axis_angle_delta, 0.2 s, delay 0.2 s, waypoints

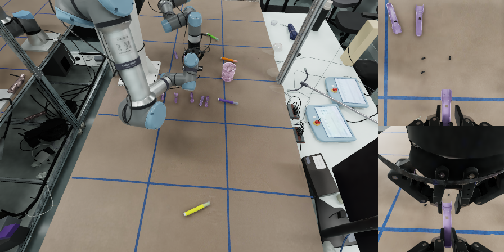R 377 -32 83, 1 64 -76, 100 -1 0, 16. L 378 14 106, 0 0 -100, 100 -3 0, 28. Camera 419 -1125 1005, -3 56 -83, 100 7 1

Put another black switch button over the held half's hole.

right position: 0.0 -0.1 0.0; rotation: 0.23 0.74 -0.63 0.4; gripper: 0.0
left position: 1.2 8.9 -3.2; rotation: 0.00 0.00 -1.00 4.8; gripper: 1.7
